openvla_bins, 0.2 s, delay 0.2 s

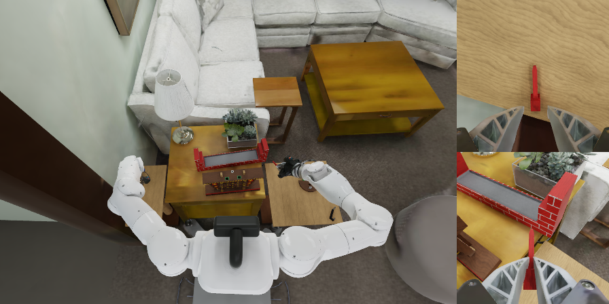R 283 84 1336, -44 -8 90, 77 -55 33, 12. L -541 241 1405, -23 58 79, 43 78 -45, 26. Camera 1389, -1 -50 -87

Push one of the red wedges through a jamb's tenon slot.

106 116 111 135 116 105 0 128 128 128 128 128 128 58
